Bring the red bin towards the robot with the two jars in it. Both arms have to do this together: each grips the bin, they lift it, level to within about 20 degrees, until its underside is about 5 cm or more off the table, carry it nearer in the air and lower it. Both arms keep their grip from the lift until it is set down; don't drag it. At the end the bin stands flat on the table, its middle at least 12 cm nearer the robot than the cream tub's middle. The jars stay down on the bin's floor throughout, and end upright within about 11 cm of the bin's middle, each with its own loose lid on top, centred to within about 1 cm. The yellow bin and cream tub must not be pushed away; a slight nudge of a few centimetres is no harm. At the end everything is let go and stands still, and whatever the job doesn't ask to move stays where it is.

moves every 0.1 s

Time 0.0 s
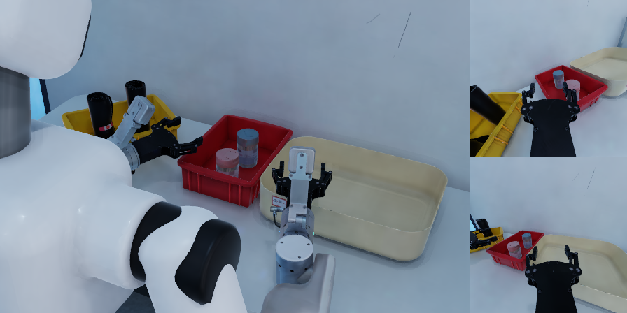C533 R533668498515496599599496485071e504673354 L477673539576501565563520425070e367671444

R496501501498497498464 L501501503498499500461
R493502503496494495464 L502501505496497501461
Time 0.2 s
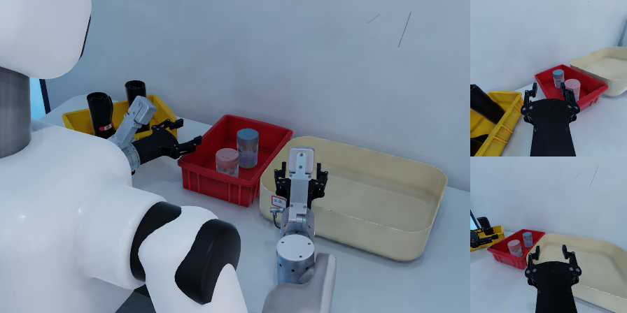C533 R532669498514497599599495486059e505673354 L477674539576502565563519425059e367671444

R486503506492488490476 L504500511491495501473
R479505508489483486494 L507499515488493501491
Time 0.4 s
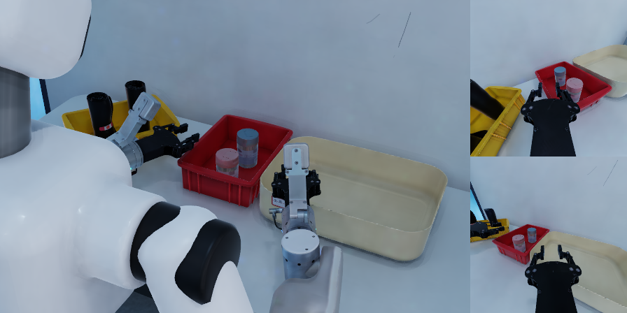C533 R528671500502505600599487499035e511671355 L477676542572510568567514427033e370671445

R478504509488480483500 L508497518487491501500
R477504510487479482500 L509497518486491501500
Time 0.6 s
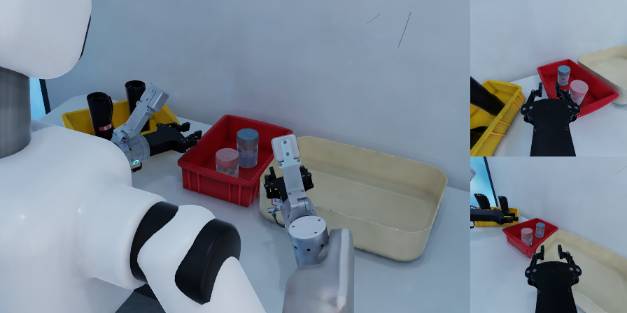C533 R522672501488515598596476516035e519668357 L479677546567519571572508431032e375672446

R479504510487480482500 L509496519486492501500
R479504510487480482500 L509496520486492501500
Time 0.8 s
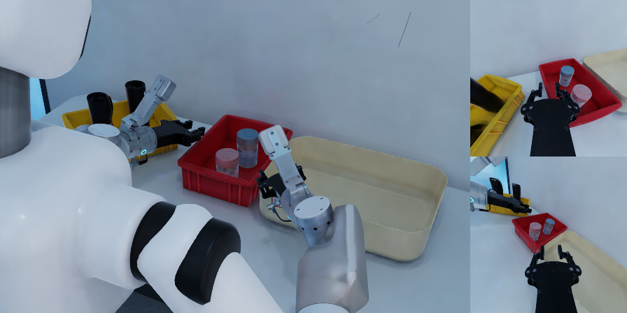C533 R517674503476527593588467533035e526664362 L480677550562528573576502435032e381672448

R479504511487480482500 L509497520486491501500
R480503511487480483500 L510497519486491501500
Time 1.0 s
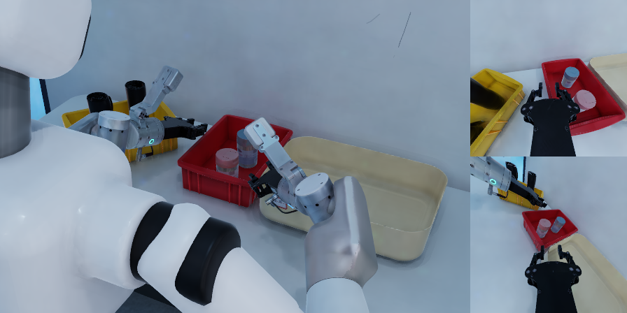C533 R513676504468537587581462545035e531661367 L481678553558535573579498439032e386671450

R479503511487480483500 L511498519486491501500
R480503512488479482500 L511497520486491501500
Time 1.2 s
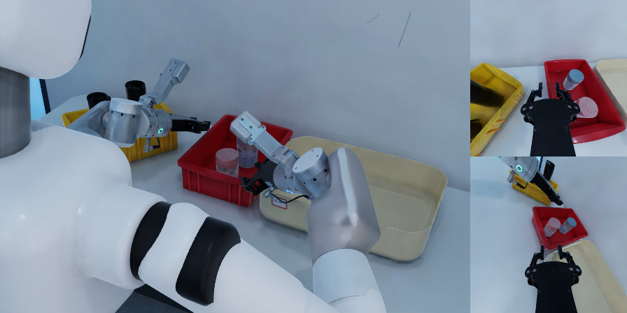C533 R507678506459553574564459565035e536655378 L482679557550547573584492447032e396669453

R481501512489481485500 L510497517487492501500
R483499512491484487500 L509496515489493501500e525482521
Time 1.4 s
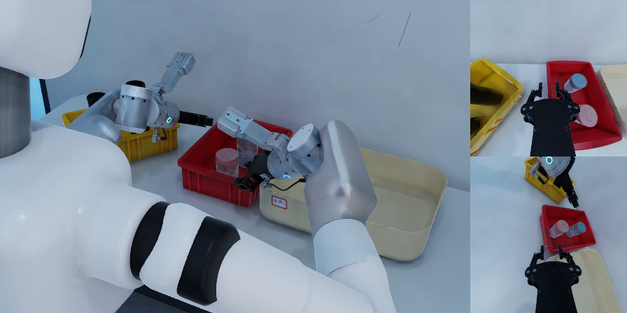C533 R503679508456563564550459576035e538650386 L484679561546554571587488453032e403666457

R488499509494489490500 L508497510492496500500e512485519
R492499506496493494500 L504496509496498501500
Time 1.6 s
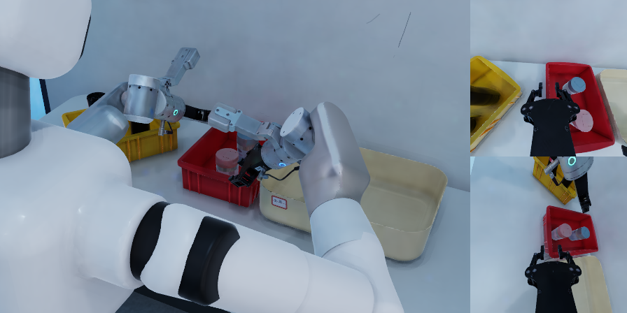C533 R501679509456569558543459581035e539647392 L485679562544558569588486455032e406663460

R497500503498497497500 L500498505
R499500502 L501498501
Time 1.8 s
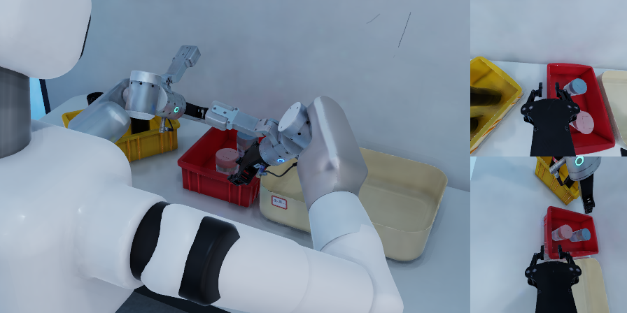C533 R501679510456570557541459582035e539646394 L485679563543558569589486456032e406662461

hold
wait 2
R500509503 L503508502
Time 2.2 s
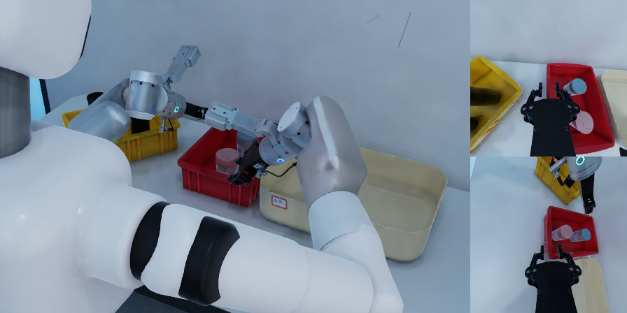C533 R501679510456570556540459582035e539646394 L485679563543558569589486456032e406662461

R499515506 L504515504
R498517506 L503517503
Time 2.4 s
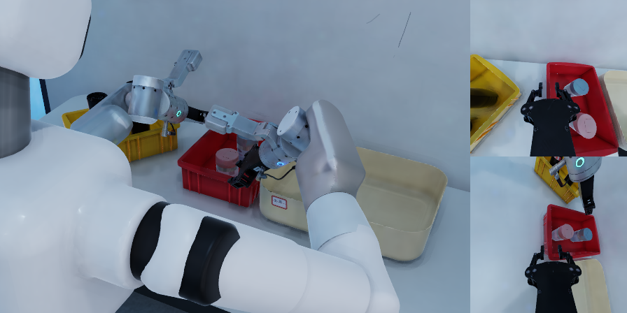C533 R501682511456570557540459582035e538647395 L486682564543558569589485456032e407662461

R498512503 L502511502
R499510503 L501508502e491498507
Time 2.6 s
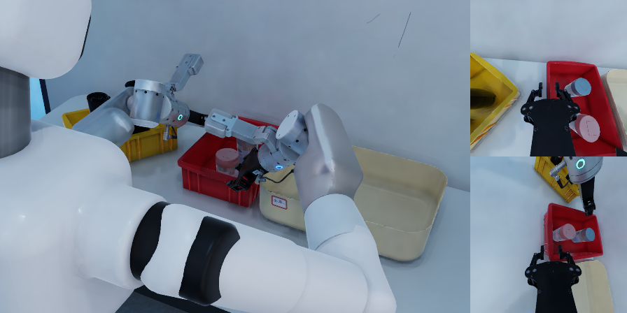C533 R500684512456570556540459582035e537647396 L487684564544559568589485456032e406662461

R500509503 L501508502e489497508
R500509503 L498508503
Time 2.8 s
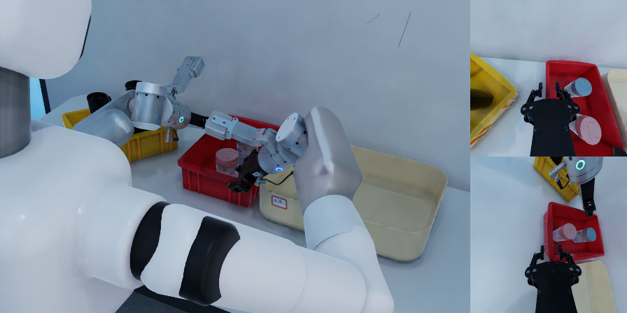C533 R501686513456570556540459582035e536648396 L487686564543559568589485456032e404661463

R500508503 L500508502
R500507502 L501508502
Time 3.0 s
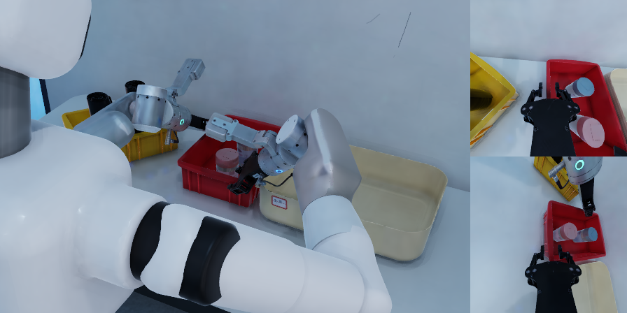C533 R501687513456570556540459582035e536648397 L488687565543559569589485456032e404661463

R500507502 L501508502
R500507502 L501505501e493498505
